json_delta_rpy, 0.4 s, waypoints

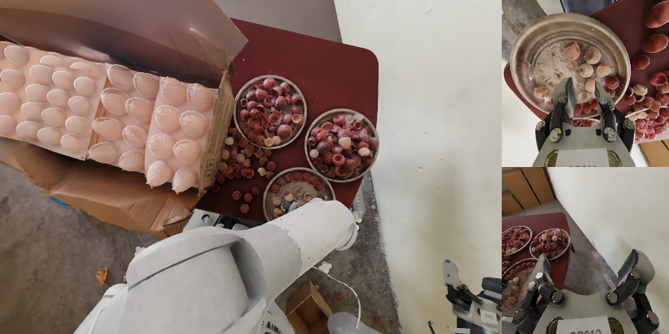R 456 -350 297, 92 25 -29, 25 -97 -2, 126. L 318 -6 66, -18 4 -98, -1 100 4, 34. Camera 389 200 704, -3 -2 -100, 53 -85 0

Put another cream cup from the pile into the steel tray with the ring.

{"left": {"position": {"x": 1.7, "y": -0.3, "z": 14.9}, "rotation": {"roll": -0.1, "pitch": -0.3, "yaw": -0.1}}}
